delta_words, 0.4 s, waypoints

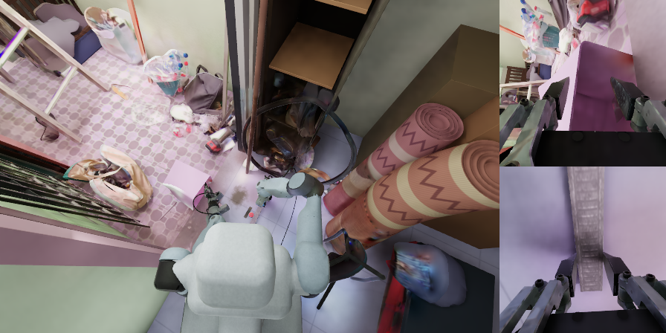R 94 1480 431, 5 99 10, -89 0 46, 32. L -283 1396 492, -32 32 89, 35 91 -20, 50. Camera 1499, 0 91 41, 100 1 0

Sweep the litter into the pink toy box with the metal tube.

R left 49 down 1 away 26 tipaway 1 tipright 1 close 3 L right 20 down 8 tipnear 1 ccw 5 tipright 14 open 1
